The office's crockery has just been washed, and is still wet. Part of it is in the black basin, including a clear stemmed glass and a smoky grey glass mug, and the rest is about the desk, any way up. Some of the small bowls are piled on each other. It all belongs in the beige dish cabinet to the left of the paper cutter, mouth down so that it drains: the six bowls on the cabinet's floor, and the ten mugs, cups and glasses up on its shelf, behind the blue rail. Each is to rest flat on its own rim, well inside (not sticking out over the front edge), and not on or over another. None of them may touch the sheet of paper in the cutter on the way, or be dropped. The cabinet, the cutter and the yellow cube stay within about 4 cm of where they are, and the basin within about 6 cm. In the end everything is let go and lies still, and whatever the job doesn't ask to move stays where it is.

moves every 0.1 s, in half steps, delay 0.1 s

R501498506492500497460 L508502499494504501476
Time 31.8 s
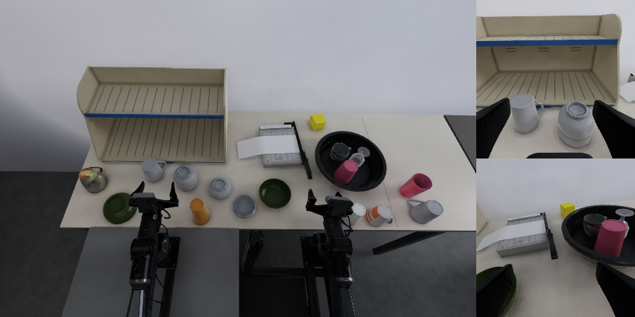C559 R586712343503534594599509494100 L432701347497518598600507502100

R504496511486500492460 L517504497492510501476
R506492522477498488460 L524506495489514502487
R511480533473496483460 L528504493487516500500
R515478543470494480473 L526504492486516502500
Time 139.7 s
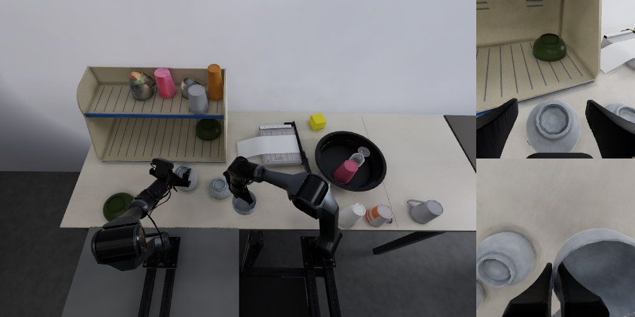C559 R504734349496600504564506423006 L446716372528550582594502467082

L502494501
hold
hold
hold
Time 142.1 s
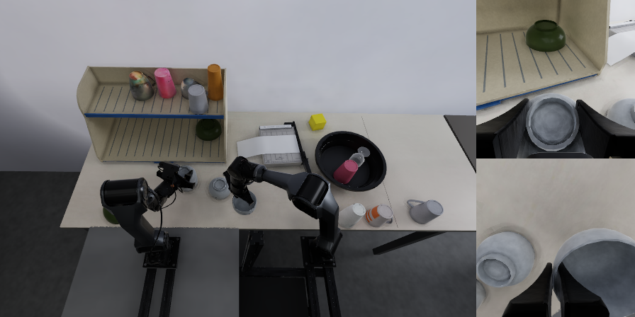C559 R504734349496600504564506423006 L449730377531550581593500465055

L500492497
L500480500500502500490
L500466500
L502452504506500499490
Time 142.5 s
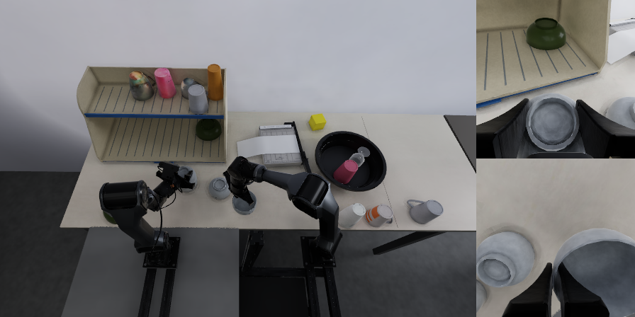C559 R504734349496600504564506423006 L448730376530552580593500464055

L500442510508498499490
L499434514511498498490
L501444516511500498490
L504458515511502498490
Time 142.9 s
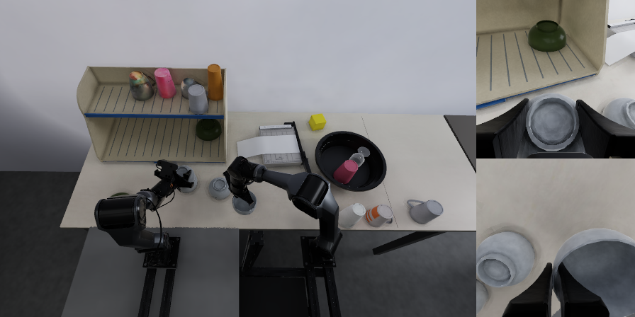C559 R504734349496600504564506423006 L448725375529553580594500466055

L504470515511502498490
L504472515511500498490
L503470517511500498490
L503470517510500497490
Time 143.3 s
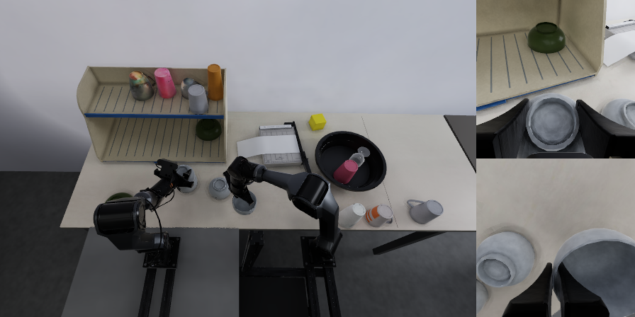C559 R504734349496600504564506423006 L448724375529553579594501465055

L502474514510500497490
L501484508507500498490
L502492504
L500494503
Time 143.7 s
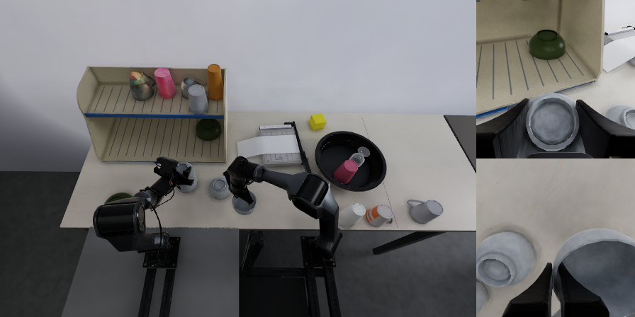C559 R504734349496600504564506423006 L448722376530550581594501465055

L502496501
hold
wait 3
R502496511508500509495 L510494517500504500490
R502490521515500516495 L521488533499506502490
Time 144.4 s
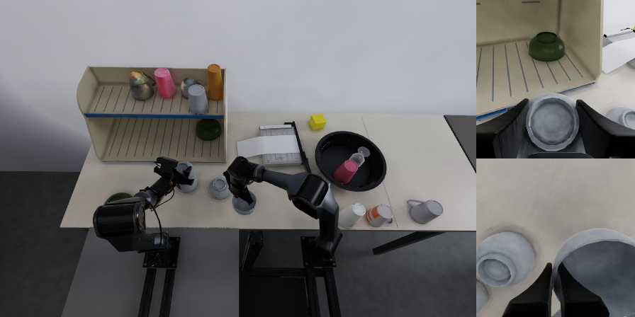C559 R504734349496600504564506423006 L448721376530549582594501465055

R502482534525500526495 L532488554497510500490
R501478543532500531495 L538500563493512502490
R500476547537498535495 L539514569492512501490
R500476550537498535495 L539522569493512502490
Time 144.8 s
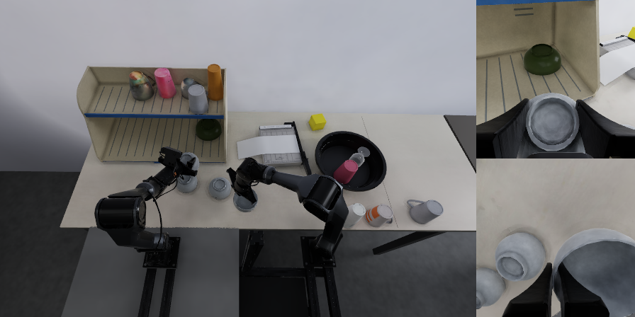C559 R505730353482597515561523424006 L453717386534547581592502460055

R499474549538496536495 L539530569493512502490
R499470549539496534495 L540534570493512502490
R500466547539496534495 L543536566493512502490
R498464546539498534495 L544538562493512502490
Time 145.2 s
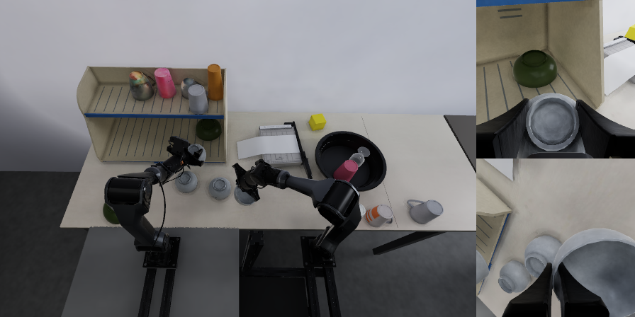C559 R506727358467589530555544429006 L459719397539548579589501455055

R498462546540498537495 L541542555493512502490
R497460545540498537495 L540544550493510502490
R498458543539498539495 L536544542495510504490
R499454542540496540495 L534542535495508504490
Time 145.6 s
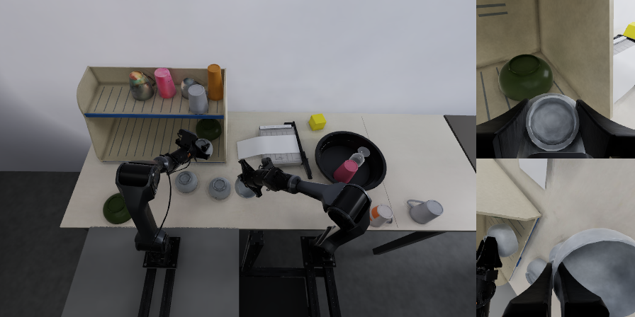C559 R507722366451573548543568441006 L467724409544549575586500449055

R499452539540496540495 L529538529495508504490
R500450537541496538495 L525536523496506502490
R501448533541496535495 L517534517496504502490
R501450528536496532495 L514534511
